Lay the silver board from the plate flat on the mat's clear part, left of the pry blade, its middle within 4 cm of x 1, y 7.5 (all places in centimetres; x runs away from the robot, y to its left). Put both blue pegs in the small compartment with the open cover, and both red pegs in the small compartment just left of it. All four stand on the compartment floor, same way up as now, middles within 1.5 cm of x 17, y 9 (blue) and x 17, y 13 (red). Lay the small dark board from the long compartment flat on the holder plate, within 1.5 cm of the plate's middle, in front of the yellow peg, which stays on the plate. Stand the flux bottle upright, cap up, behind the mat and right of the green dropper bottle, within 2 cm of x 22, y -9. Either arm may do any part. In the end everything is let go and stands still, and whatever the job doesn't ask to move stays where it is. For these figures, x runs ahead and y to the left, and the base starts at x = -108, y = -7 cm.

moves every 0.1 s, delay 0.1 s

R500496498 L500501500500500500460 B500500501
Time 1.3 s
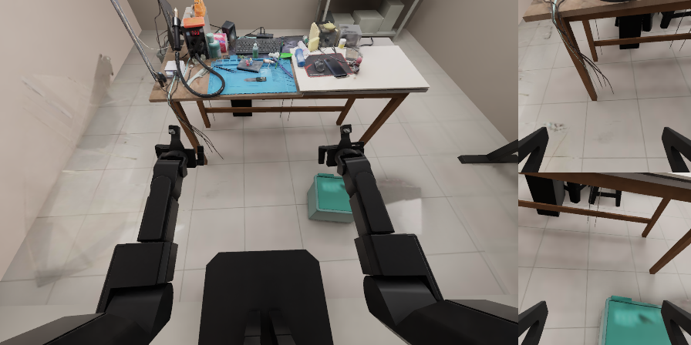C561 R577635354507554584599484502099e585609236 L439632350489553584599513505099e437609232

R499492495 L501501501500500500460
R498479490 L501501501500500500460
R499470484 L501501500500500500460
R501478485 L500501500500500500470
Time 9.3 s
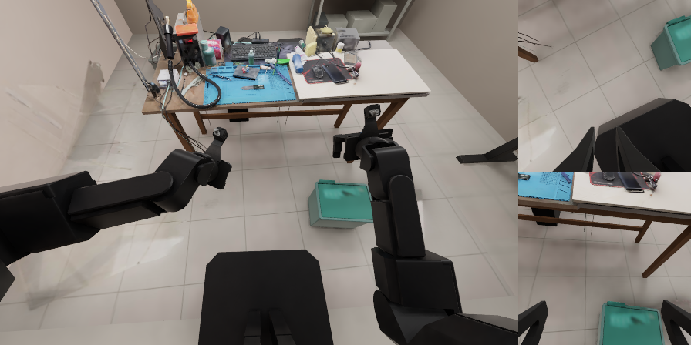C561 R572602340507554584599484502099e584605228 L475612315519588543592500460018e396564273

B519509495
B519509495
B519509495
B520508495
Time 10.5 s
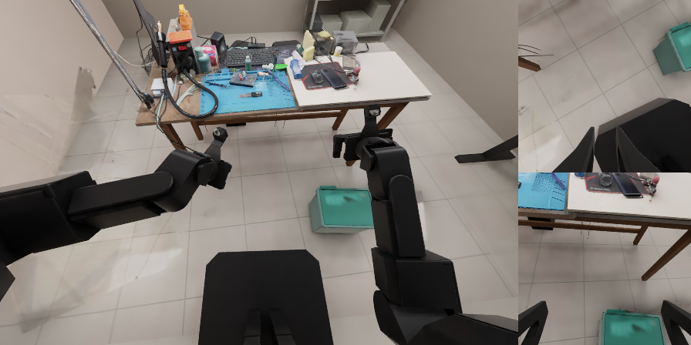C561 R572603342507554584599484502099e583606230 L474613316519588543592500460018e395565274

B519508495
B519508495
B519508494
B519509494
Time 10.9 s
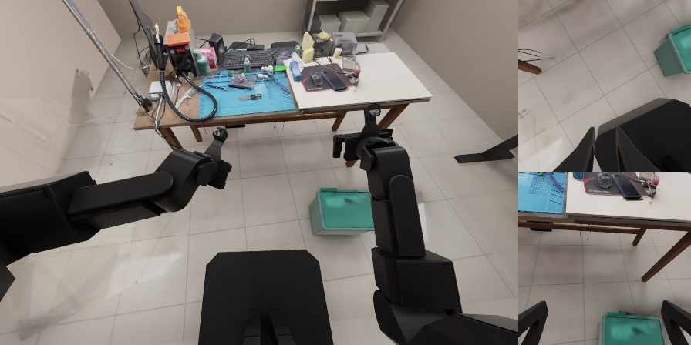C561 R570604340506554584599484502099e582607228 L473614314519588544592500460018e394566272

B519509495
B519509495
B520508495
B520508495
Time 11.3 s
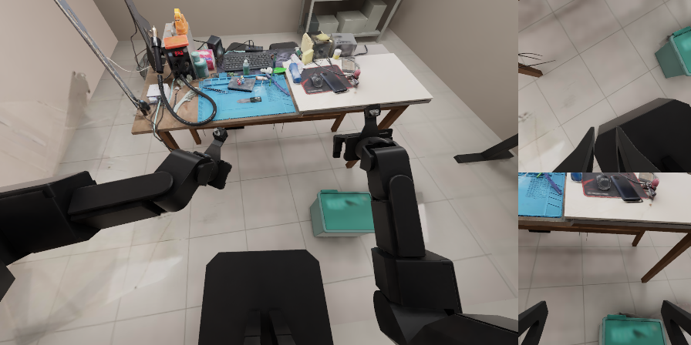C561 R570603339507554584599484502099e581605227 L473613313519588543592500460018e394564272

B520508494
B519508494
B519508494
B519508495
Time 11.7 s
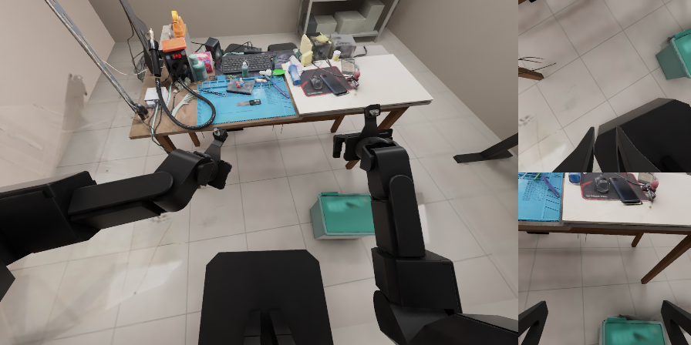C562 R568604339506554584599484503099e580606227 L471614313519588544592500460018e392565271

B519508495
B519508495
B519509495
B519509494
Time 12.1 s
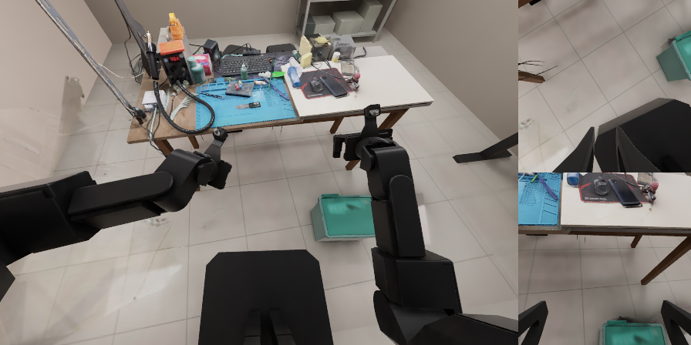C561 R573599339506554584599484502099e585601227 L475608313519588544592500460018e396560271

B519509495
B519508495
B519508494
B519508494
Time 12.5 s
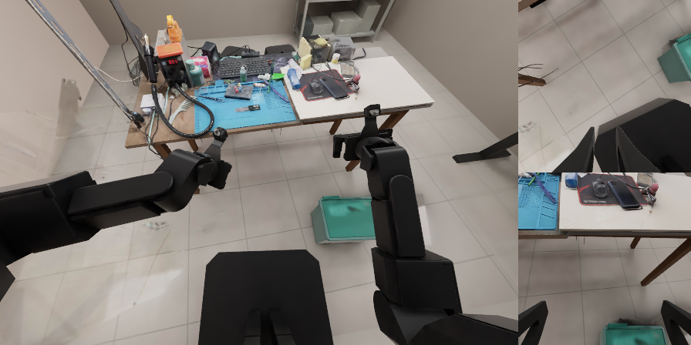C560 R568605339507554584599484501099e579607227 L470614314519588543591500459018e391566273

B519508494
B519508495
B519508495
B519508495
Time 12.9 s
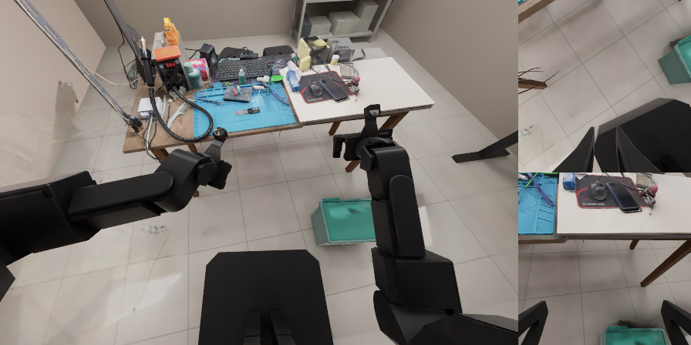C561 R572602338507554584599484502099e583605226 L474612313519588543591500459018e395564272

B519508495
B519509495
B519509494
B519509494
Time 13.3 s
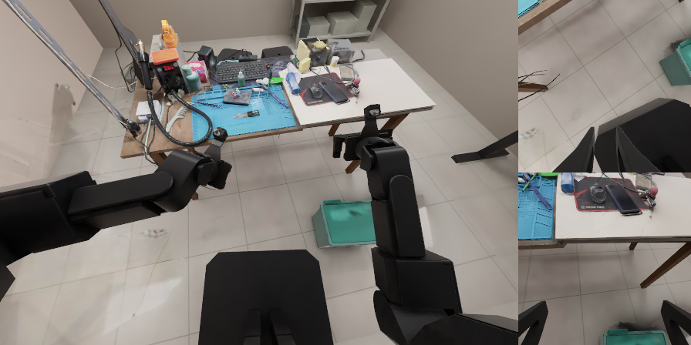C561 R571602340507554584599484502099e583605228 L474612314519588543592500460018e395564272

B520508495
B520508495
B520508495
B519508494
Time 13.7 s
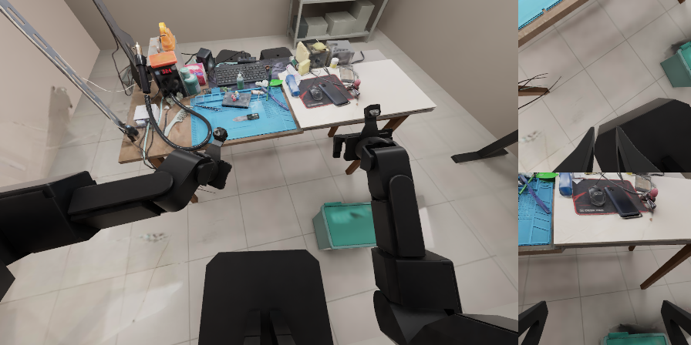C561 R573603338507554584599484502099e584605226 L475613313519588543591500459018e396565272

B519508494
B519508494
B519508495
B519509495
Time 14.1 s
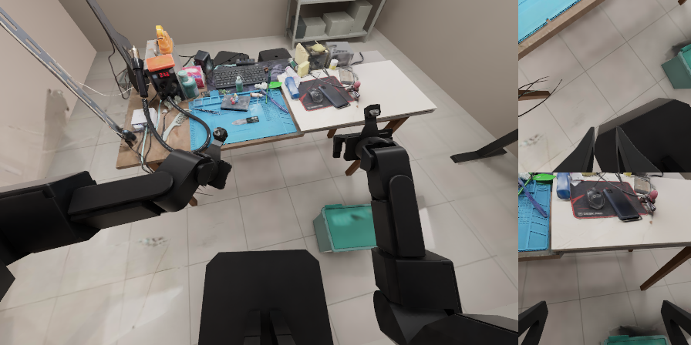C562 R571607338507554584599484502099e583609226 L474617312519588543592500460018e395569271

B519509495
B519509495
B519508495
B519508494
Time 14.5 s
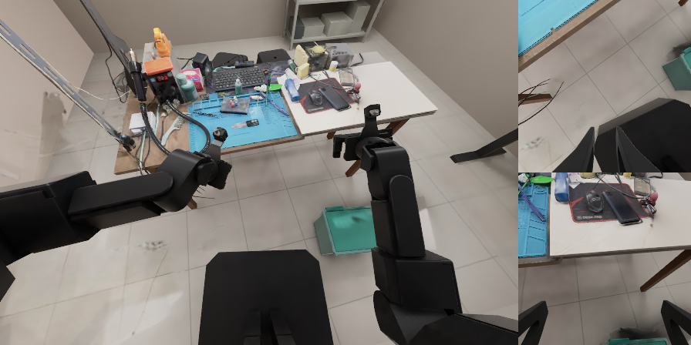C561 R572604341506554584599484503099e584606229 L475614315519588544592500461018e396566273

B519508494
B519508494
B519508495
B519508495
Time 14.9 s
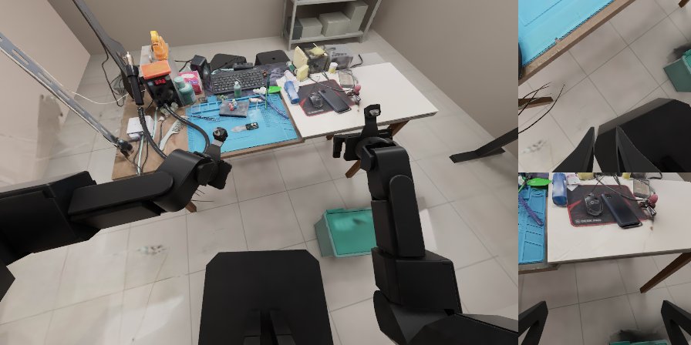C561 R573604340506554584599484502099e584607228 L475614314519588544592500460018e396566272

B519509495
B519509495
B519509495
B519508495
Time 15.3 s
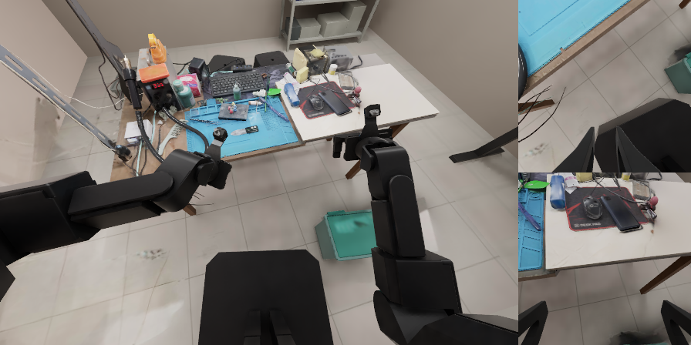C562 R572605336507554584599484502099e584607224 L475615310519588543592500460018e396566268

B519508494
B519508494
B519508494
B519508495
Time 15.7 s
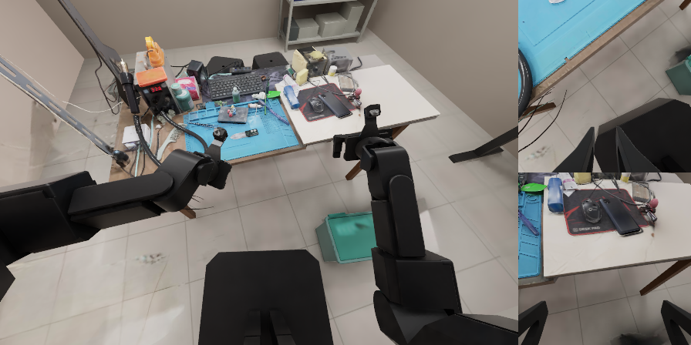C561 R573606345507554584599484502099e584608232 L475615319519588543592500460018e396567277

B519509495
B519509495
B519509495
B519508494
